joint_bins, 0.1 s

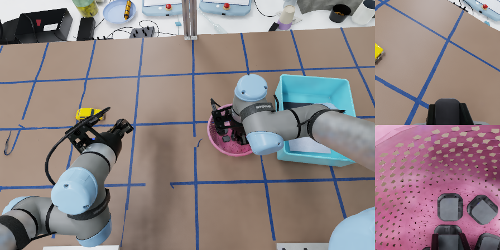R joints 100 -70 118 -139 -92 -91, 478 -158 29, 0 0 -100, 98 18 0, 23. L joints -94 -89 -149 18 93 -34, 461 224 190, 77 1 -63, 34 -85 39, 25. Camera 167 -10 806, 42 4 -91, -2 -100 -5

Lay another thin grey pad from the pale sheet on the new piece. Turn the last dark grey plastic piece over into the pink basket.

128 128 128 128 128 128 104 125 122 126 141 128 131 0
